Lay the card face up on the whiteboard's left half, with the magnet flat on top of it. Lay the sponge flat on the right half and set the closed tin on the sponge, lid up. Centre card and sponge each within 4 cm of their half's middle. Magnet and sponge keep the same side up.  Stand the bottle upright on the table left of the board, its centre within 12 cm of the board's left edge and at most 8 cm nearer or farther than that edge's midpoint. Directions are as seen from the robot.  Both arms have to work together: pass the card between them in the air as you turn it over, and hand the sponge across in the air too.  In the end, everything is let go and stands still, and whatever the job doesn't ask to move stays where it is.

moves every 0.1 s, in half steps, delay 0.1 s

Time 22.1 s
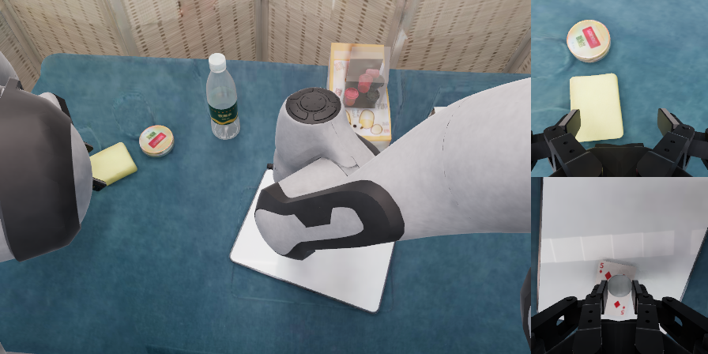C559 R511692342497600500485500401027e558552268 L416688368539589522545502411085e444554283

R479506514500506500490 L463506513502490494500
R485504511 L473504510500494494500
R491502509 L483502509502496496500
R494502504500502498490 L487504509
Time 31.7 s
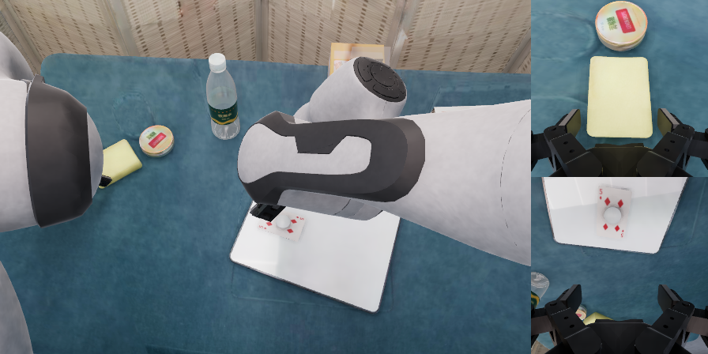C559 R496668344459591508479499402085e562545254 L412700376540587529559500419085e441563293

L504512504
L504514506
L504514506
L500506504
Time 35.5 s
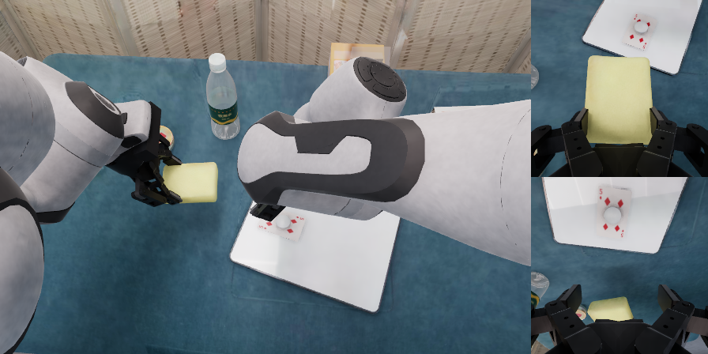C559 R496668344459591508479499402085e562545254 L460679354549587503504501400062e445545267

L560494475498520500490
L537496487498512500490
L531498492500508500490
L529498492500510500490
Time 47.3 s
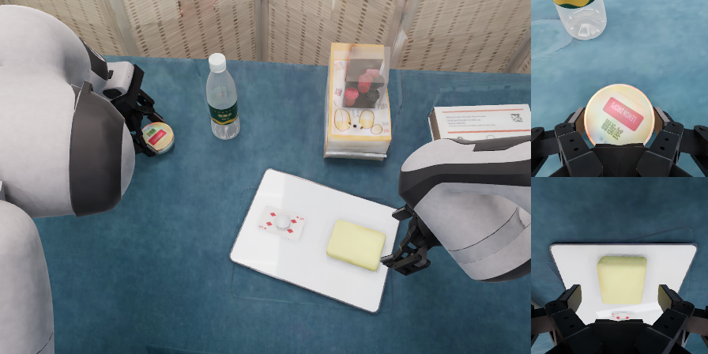C559 R554686330460591514466500406085e573543247 L440699394550587497493500400071e442576303

R518476503 L518456473
R520476501 L523462464
R520478501500498500500 L532478451
R522480500 L538490443
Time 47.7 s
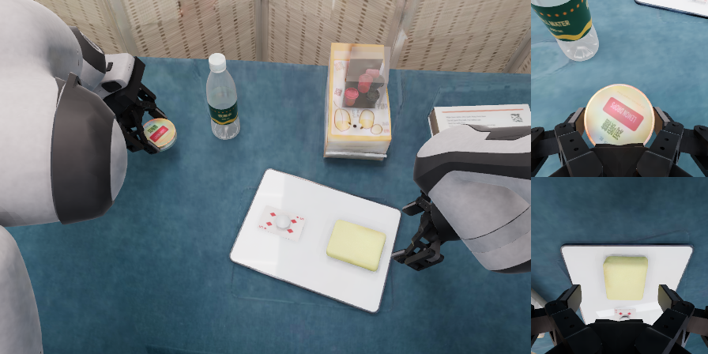C559 R558681330460591514466500406085e567541243 L444690388550586497493500400071e444568297

R522482502500496500500 L540498445
R524484502500494500500 L544498449
R528484500500494498500 L544496449
R528486498500494498500 L542496449
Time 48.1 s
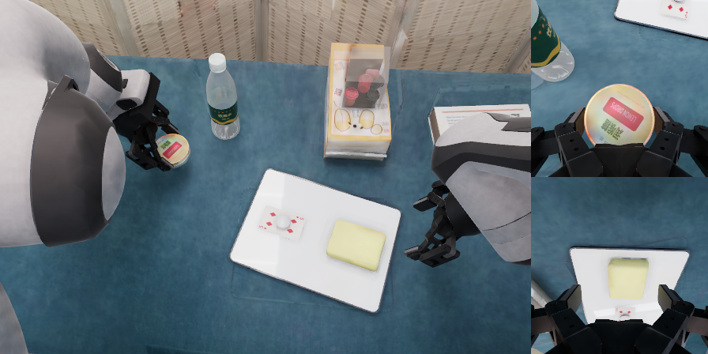C559 R562678330460591513469500405085e563540241 L453690377550587496493499400071e447561290

R526486498500494498500 L547496454
R526486500498494498500 L549496462
R530486500498494498500 L558498466
R530486500498494498500 L562498469
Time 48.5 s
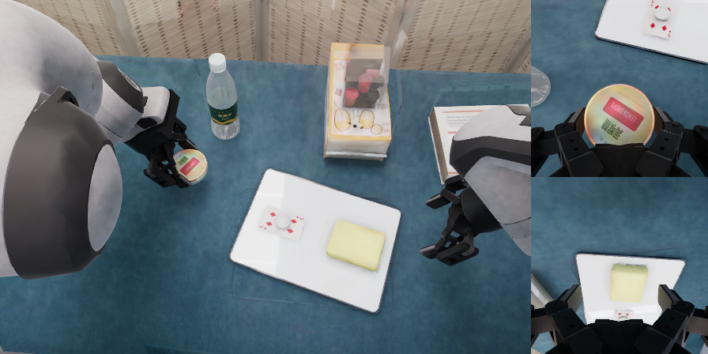C559 R568675330461591511473501404085e562540240 L463689368550587496493500400071e449556284

R528486500500494498500 L562498473
R528486498500494496500 L562498473
R528486498500494498500 L562498473
R528486498498492498500 L562498473
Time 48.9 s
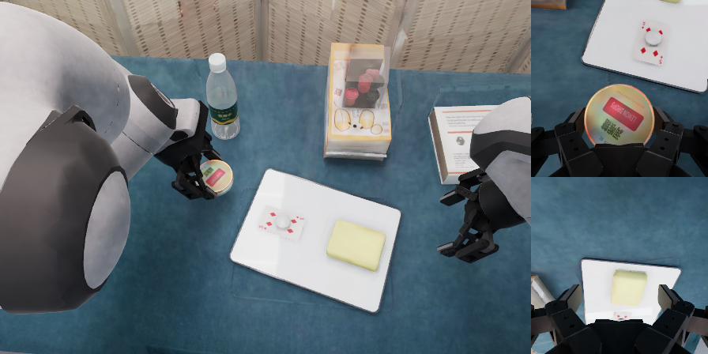C559 R573673330462592510477501403085e562540240 L476690362550587496493500400071e452553280

R530486500498492498500 L564496473
R530488502498494498500 L562498473
R528488500500494498500 L562496473
R528488500500494498500 L562498475
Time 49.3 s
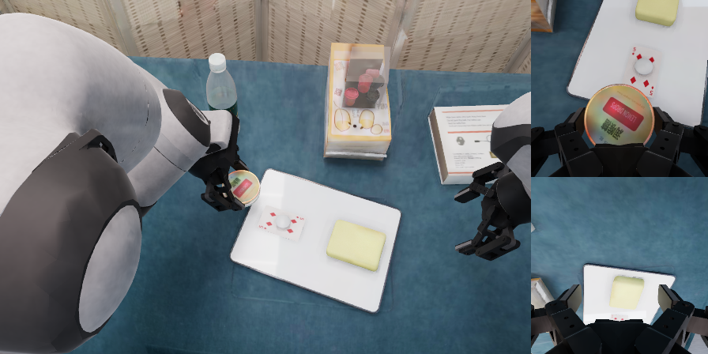C559 R579670330463593507482501402085e563540239 L489689356550587496493500400071e455552276

R528488500500494498500 L562496475
R528486500498494498500 L564498473
R528486500498494498500 L562498473
R530488500498494498500 L562498473
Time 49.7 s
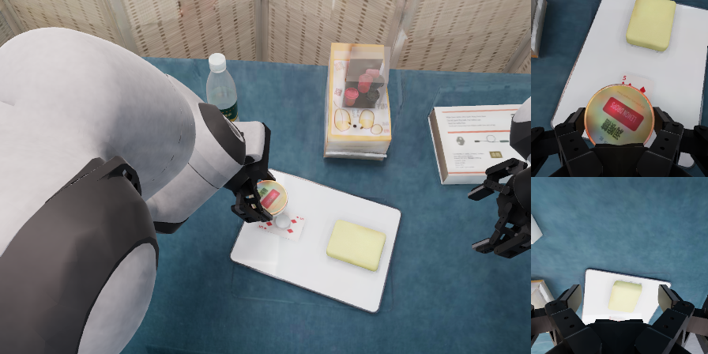C559 R584667329464593506486501401085e564540239 L502689350550587496493500400071e458551274

R528490500500494498500 L562496475
R526490498500494498500 L564496475
R520490501500494498500 L564496475
R518492501 L562498475
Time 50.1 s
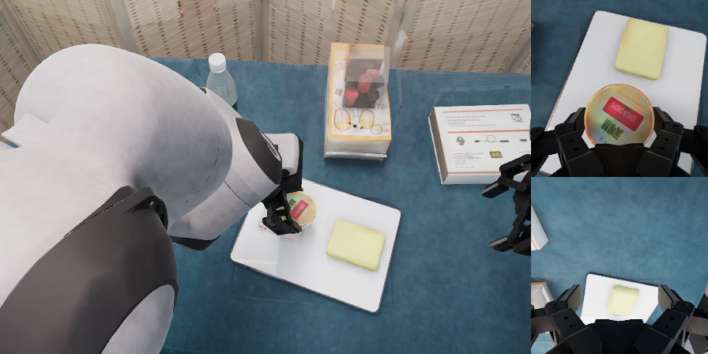C559 R590665329465594504491501400085e565540239 L515689345550587496493500400071e462551272

R516494501498496500500 L562500475
R514496499 L564500477
R510496501 L566500477
R506498502 L562498477
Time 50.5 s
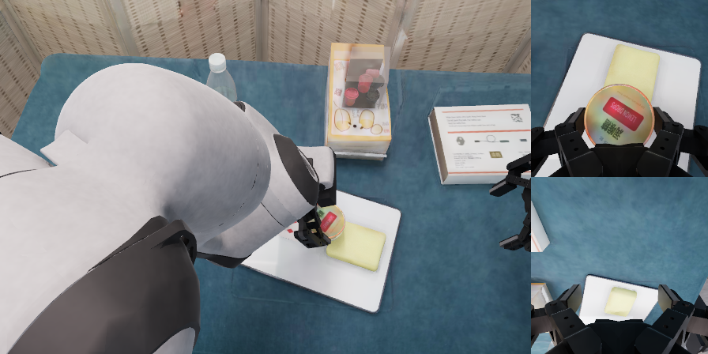C559 R592664329465594503493500400085e567540239 L528689339549587496493500400071e466551270

L537500487
L531504492
L530508494
L533506491
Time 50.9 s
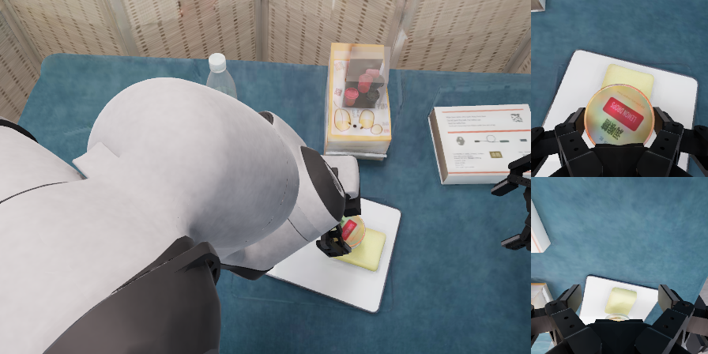C559 R593664329465594503493500400085e567540239 L536690335549587496493500400071e469552270

L525512492
L516514497
L516516499
L512508501
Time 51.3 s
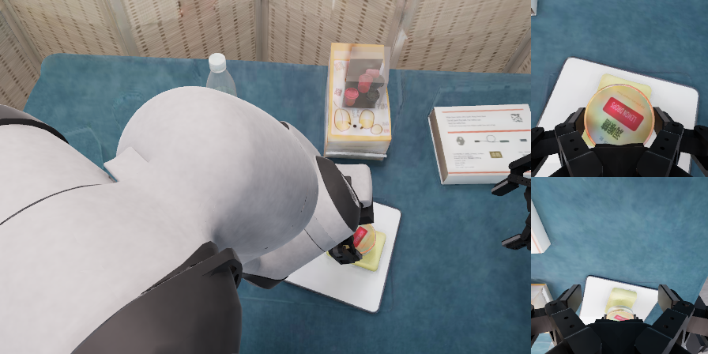C559 R593664329465594502493500400085e567540239 L541692333549587496493500400071e471554270

L508506503
L502508504
L504514502
L504512502
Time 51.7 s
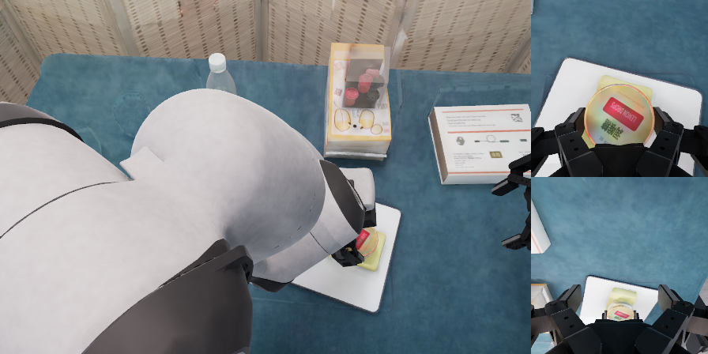C559 R593664329465594502493500400085e567540239 L542695333549587496493500400071e473555272

L504508504
L502506504
L502504504
L502502504
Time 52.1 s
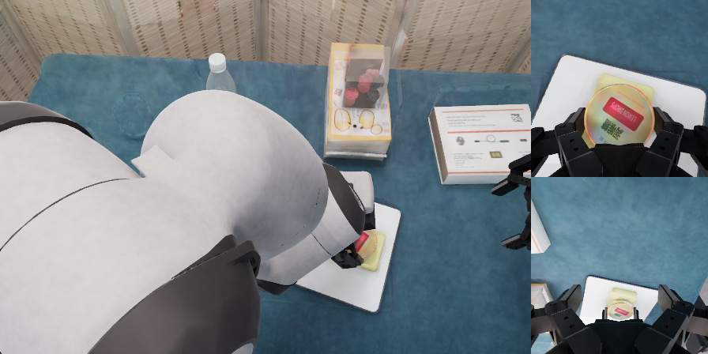C559 R593664329465594502493500400085e567540239 L542697333549587497493500400071e474556273

L502498504
L502498504
L502498502
L502498502
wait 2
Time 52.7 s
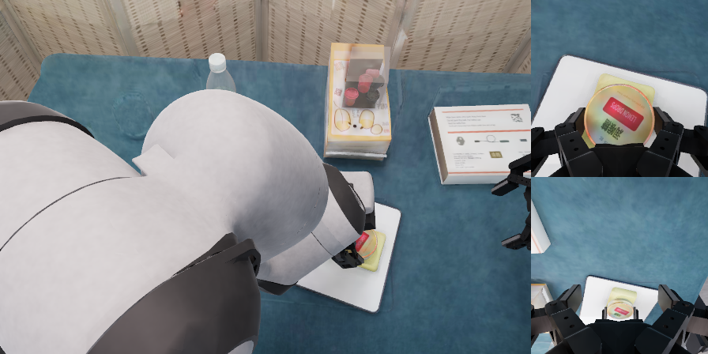C559 R593664329465594502493500400085e567540239 L542697333549587497493500400071e474557273

L502500500500500500514
L500500500500500500514
L500500500500500500514
L500500502500500500508
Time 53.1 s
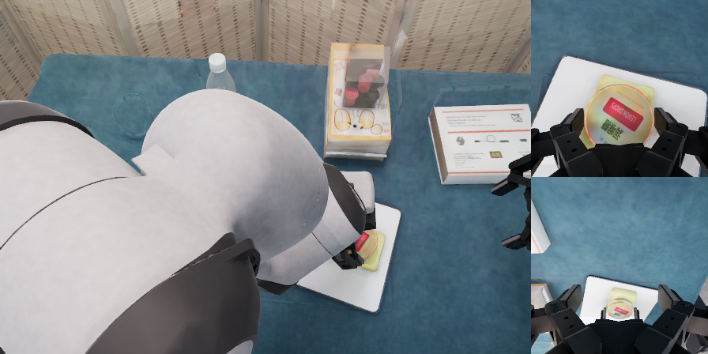C559 R593664329465594502493500400085e567540239 L542696333549587497493500400081e473556273

L496492500
L492484501
L478466504
L468452506
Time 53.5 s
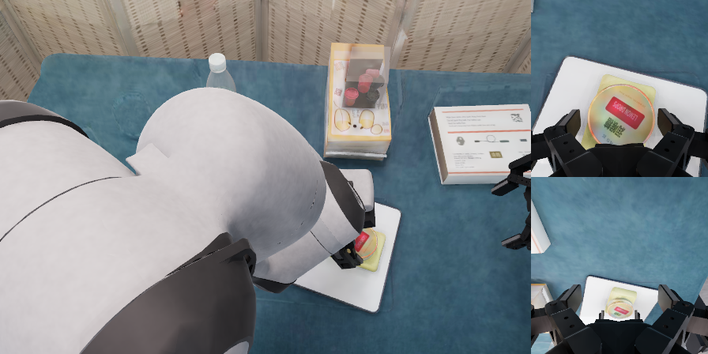C559 R593664329465594502493500400085e567540239 L542695334549587497494501400085e472555272

L455440521498500504500
L448436532499500508500
L441432549499500512500
L438432557499500512500
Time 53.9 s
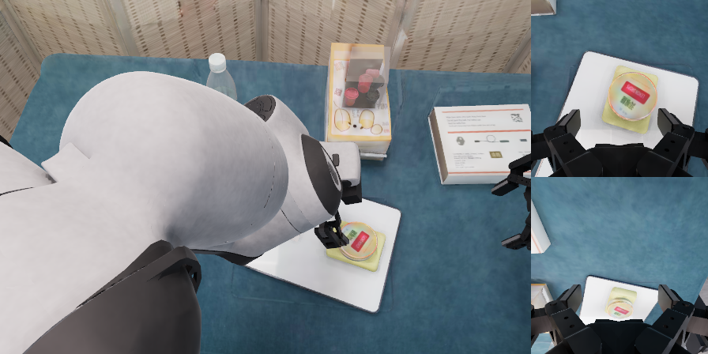C559 R593664329465594502493500400085e567540239 L533683340546589498494501400085e465550267

L437434565499500514500
L439434569499500514500
L439434569499500516500
L439434567499500514500
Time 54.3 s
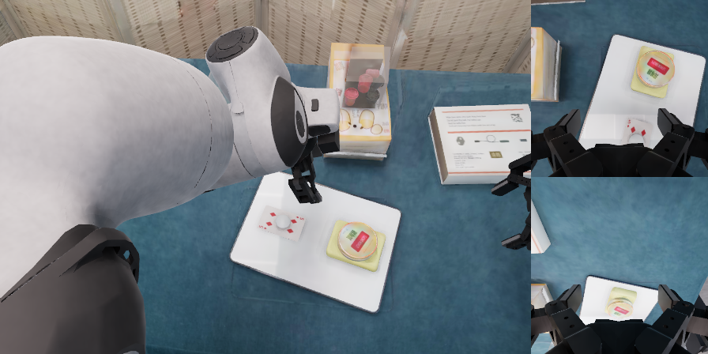C559 R593664329465594502493500400085e567540239 L520669354538593499494501400085e459547265

L437434567497500514500
L437434569497500514500
L439434571499500516500
L441438571499500516500
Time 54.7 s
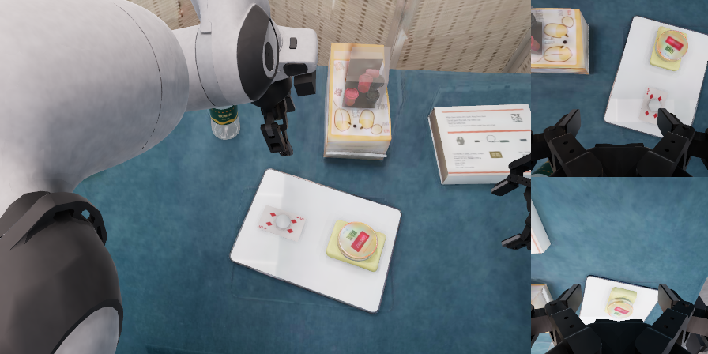C559 R593664329465594502493500400085e567540239 L507655369529596499494500400085e456546266

L448454558499500514500
L454466552499500512500
L465478539499500510500
L463484541499500510500
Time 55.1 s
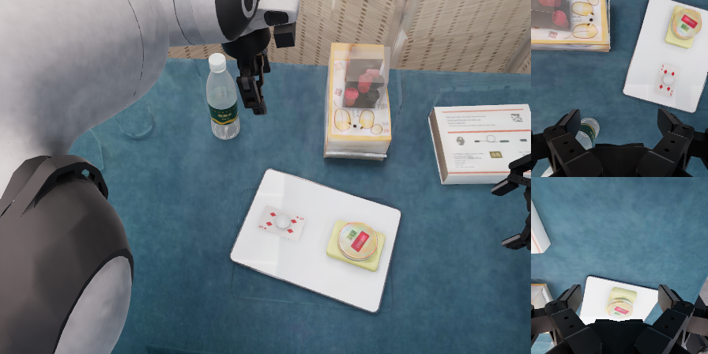C559 R593664329465594502493500400085e567540239 L496646381520598499494500400085e456548270

L455484545499500512500
L464490533501500508500
L466496533499500510500
L466500535501500512500
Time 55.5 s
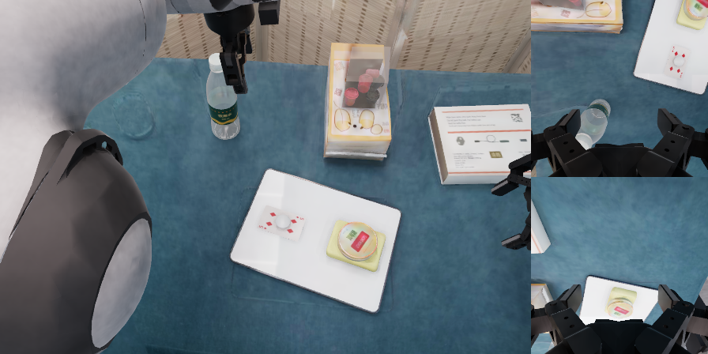C559 R593664329465594502493500400085e567540239 L489643389513599499494500400085e457551276

L470500532499500510500
L474498526498500506500
L476496522498500506500
L470498528501500508500
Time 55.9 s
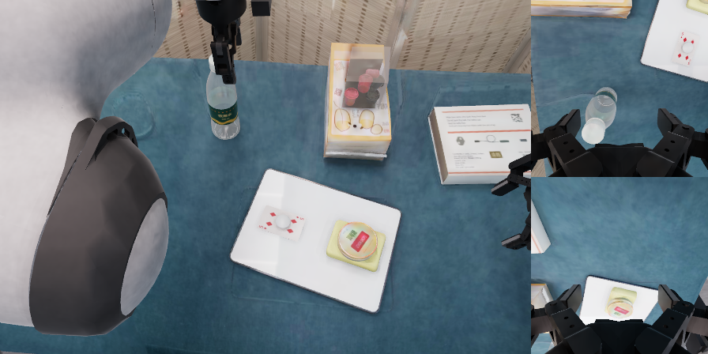C559 R593664329465594502493500400085e567540239 L483643395507600499493500400085e458554280

L481500517
L489500513500500504500
L487496511500500504500
L485498513500500506500
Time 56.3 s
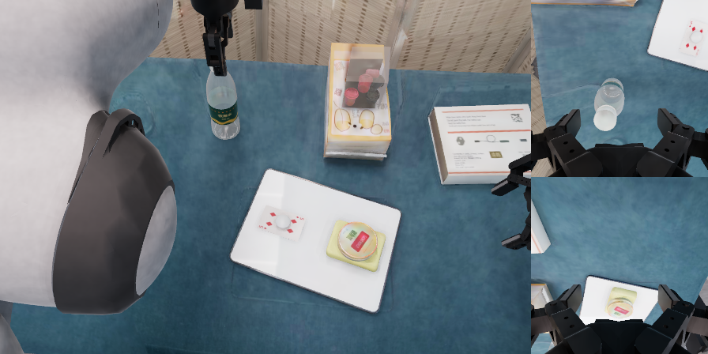C559 R593664329465594502493500400085e567540239 L479643399504600500493500400085e458557283

L487500511
L491498509498500504500
L489498509
L487498509498500504500
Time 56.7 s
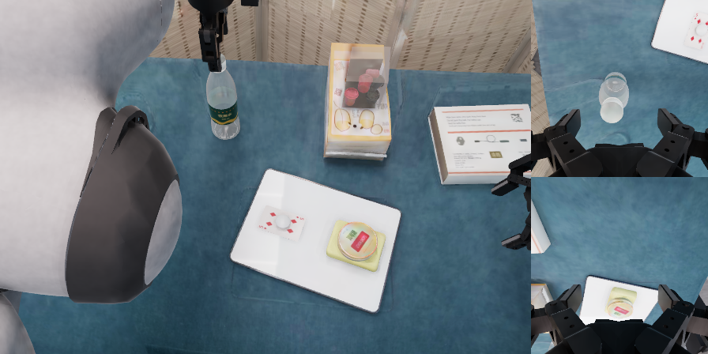C559 R593664329465594502493500400085e567540239 L477643401501600500493500400085e458558284

L492498507
hold
hold
hold
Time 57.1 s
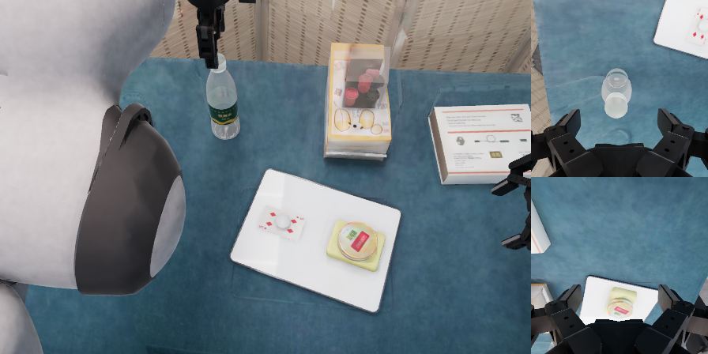C559 R593664329465594502493500400085e567540239 L476643403500600500493500400085e459559286

hold
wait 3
L498518502500500500470
L496532506500500500470
L497540508502500500474
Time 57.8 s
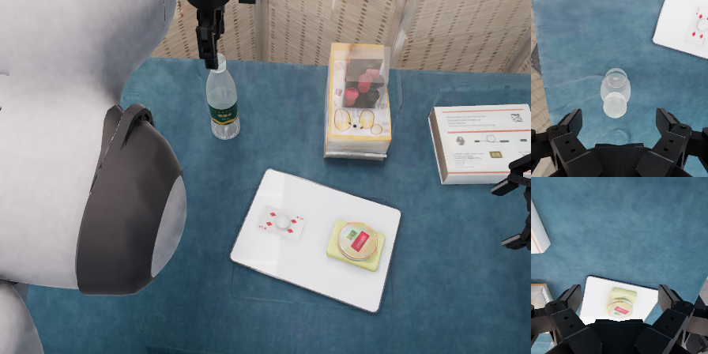C559 R593664329465594502493500400085e567540239 L475645403499600499493499400077e459559286

L501524508502500498483
L502514502500500498493
L500512500
L500518500
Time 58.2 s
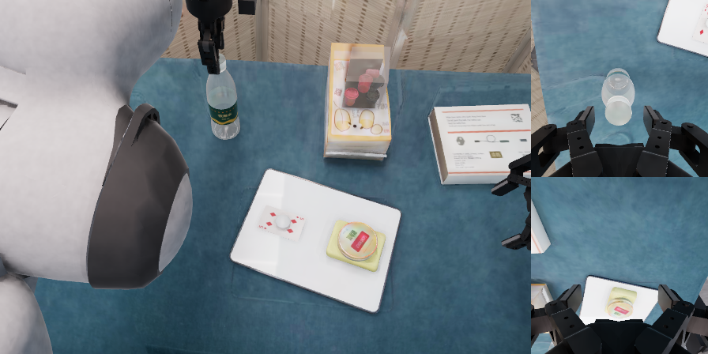C559 R593664329465594502493500400085e567540239 L475650403499600499494499400055e459561287

L500518502
L502516502
L502516502
L502516502
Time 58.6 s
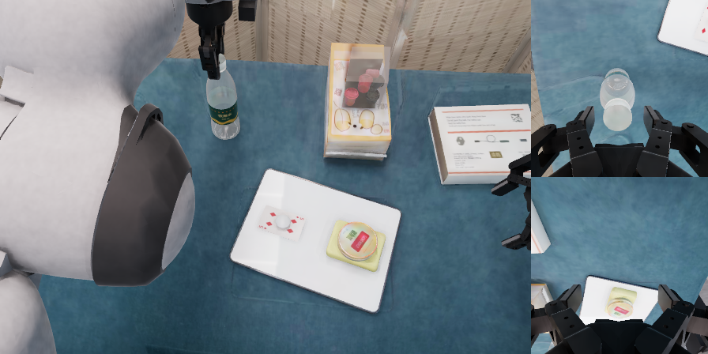C559 R593664329465594502493500400085e567540239 L475653403499600499494499400055e460562288

L500510502
hold
hold
hold
